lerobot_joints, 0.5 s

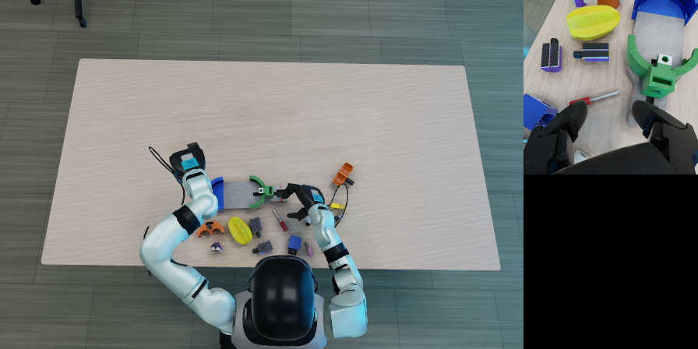R joints -32 -18 22 8 -32 24 17, 306 -30 83, -19 64 -74, 96 28 0, 47, tips -13 53 128, -13 109 126, -47 42 56. L joints -110 72 -94 -10 -14 71 -17, 351 232 256, -1 0 -100, 98 19 -1, 94, tips 19 25 124, 20 136 130, 46 40 54. Camera 59 57 1200, 30 0 -95, 3 -100 1
{"right_j1.pos": -32.0, "right_j2.pos": -17.7, "right_j3.pos": 21.8, "right_j4.pos": 7.7, "right_j5.pos": -31.8, "right_j6.pos": 23.7, "right_j7.pos": 17.1, "right_grip.pos": 49, "right_thumb_x.pos": -13.0, "right_thumb_y.pos": 53.2, "right_thumb_z.pos": 127.6, "right_index_x.pos": -13.4, "right_index_y.pos": 109.0, "right_index_z.pos": 125.9, "right_middle_x.pos": -46.9, "right_middle_y.pos": 42.3, "right_middle_z.pos": 55.6, "left_j1.pos": -110.2, "left_j2.pos": 72.4, "left_j3.pos": -93.7, "left_j4.pos": -10.2, "left_j5.pos": -14.5, "left_j6.pos": 70.6, "left_j7.pos": -17.2, "left_grip.pos": 100, "left_thumb_x.pos": 18.7, "left_thumb_y.pos": 24.8, "left_thumb_z.pos": 124.2, "left_index_x.pos": 20.5, "left_index_y.pos": 135.7, "left_index_z.pos": 130.1, "left_middle_x.pos": 45.8, "left_middle_y.pos": 39.6, "left_middle_z.pos": 54.1}

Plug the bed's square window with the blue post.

{"right_j1.pos": -36.1, "right_j2.pos": -34.0, "right_j3.pos": 31.1, "right_j4.pos": 26.6, "right_j5.pos": -21.0, "right_j6.pos": -37.6, "right_j7.pos": 30.5, "right_grip.pos": 60, "right_thumb_x.pos": -13.2, "right_thumb_y.pos": 52.2, "right_thumb_z.pos": 127.7, "right_index_x.pos": -13.7, "right_index_y.pos": 110.2, "right_index_z.pos": 126.1, "right_middle_x.pos": -46.9, "right_middle_y.pos": 42.3, "right_middle_z.pos": 55.6, "left_j1.pos": -110.2, "left_j2.pos": 72.4, "left_j3.pos": -93.7, "left_j4.pos": -10.2, "left_j5.pos": -14.5, "left_j6.pos": 70.6, "left_j7.pos": -17.2, "left_grip.pos": 100, "left_thumb_x.pos": 18.7, "left_thumb_y.pos": 24.8, "left_thumb_z.pos": 124.2, "left_index_x.pos": 20.5, "left_index_y.pos": 135.7, "left_index_z.pos": 130.1, "left_middle_x.pos": 45.8, "left_middle_y.pos": 39.6, "left_middle_z.pos": 54.1}
